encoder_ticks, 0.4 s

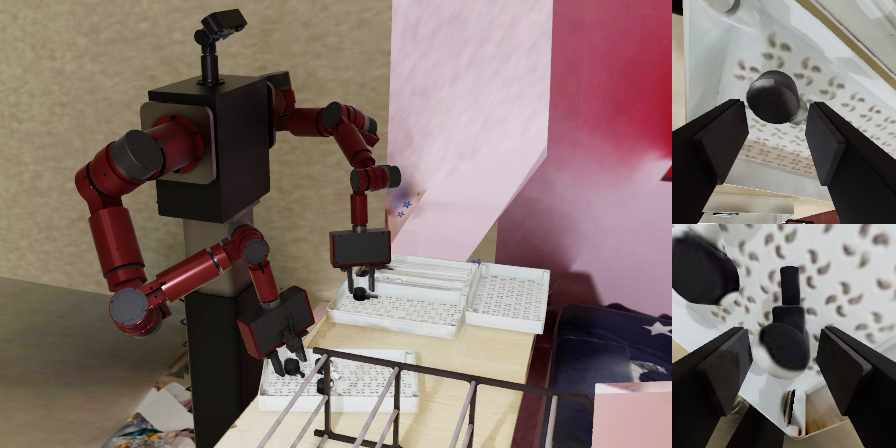R joints 125 -65 53 101 42 -98 -107, 373 -400 29, 19 16 -97, -50 -84 -23, 48. L joints -10 117 59 -39 26 -56 15, 406 -11 40, 8 -13 -99, 86 51 0, 43. Camera 938 -1681 851, -32 88 -34, 94 34 0
3472,1312,2650,3198,2528,928,829,48,1931,3380,2720,1607,2349,1415,2224,43

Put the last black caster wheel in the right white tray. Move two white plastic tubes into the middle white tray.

3488,1312,2655,3211,2540,904,838,47,1909,3377,2707,1592,2350,1409,2219,42
